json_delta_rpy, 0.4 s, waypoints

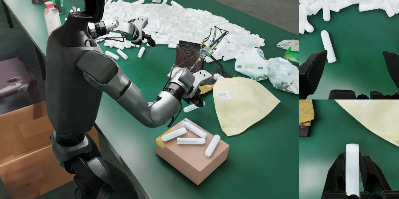R 347 -149 53, 58 -1 -82, -1 -100 1, 17. L 386 285 87, 69 27 -67, 44 -89 10, 80. Camera -211 -748 693, 40 68 -61, 86 -51 0

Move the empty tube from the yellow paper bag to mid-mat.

{"right": {"position": {"x": -0.3, "y": 4.1, "z": 2.2}, "rotation": {"roll": -0.7, "pitch": -2.4, "yaw": 15.9}, "grip": 0.04}, "left": {"position": {"x": -6.7, "y": -54.8, "z": 17.5}, "rotation": {"roll": -5.1, "pitch": -1.1, "yaw": -15.3}, "grip": 1.00}}
